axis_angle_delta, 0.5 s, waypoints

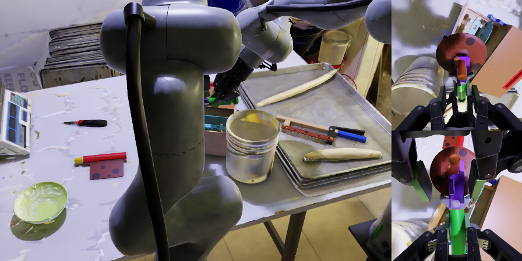R 536 46 190, 2 61 -80, 100 2 3, 25. L 528 88 250, 3 -17 -98, 100 2 3, 48. Camera -482 407 966, 74 -22 -64, -29 -96 -1

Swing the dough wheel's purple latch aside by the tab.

right position: 0.1 0.0 0.0; gripper: 0.0
left position: 0.5 -0.1 -0.2; rotation: 0.99 0.10 -0.14 0.3
